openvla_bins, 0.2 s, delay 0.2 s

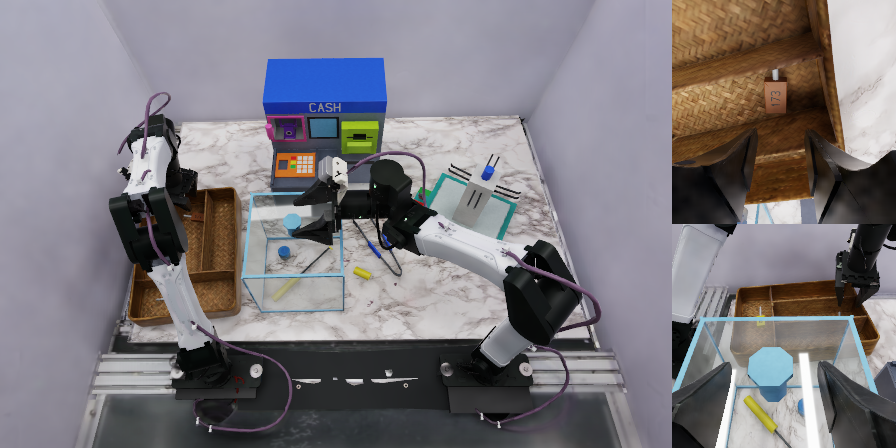R -76 -16 804, -100 3 1, -2 -88 48, 68. L -395 -65 1065, -24 44 87, 15 -86 48, 37. Camera 979, -1 -49 -87

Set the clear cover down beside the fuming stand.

127 129 130 128 128 129 207 128 126 125 128 128 128 115
